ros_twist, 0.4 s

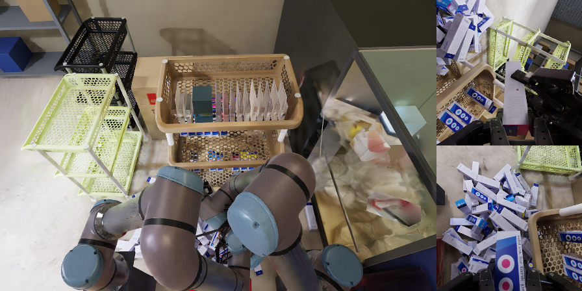R 303 102 -55, 23 9 -97, 97 -9 22, 41. L 278 29 -23, 77 59 -24, -14 53 83, 38. Camera -114 -22 1028, 56 0 -83, -1 -100 -1

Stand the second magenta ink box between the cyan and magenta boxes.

right_twist: {linear: {x: -0.003, y: 0.000, z: 0.000}, angular: {x: 0.00, y: 0.00, z: 0.00}}
right_gripper: {position: 0.000}
left_twist: {linear: {x: 0.000, y: 0.000, z: -0.001}, angular: {x: 0.00, y: 0.00, z: 0.00}}
left_gripper: {position: 0.006}
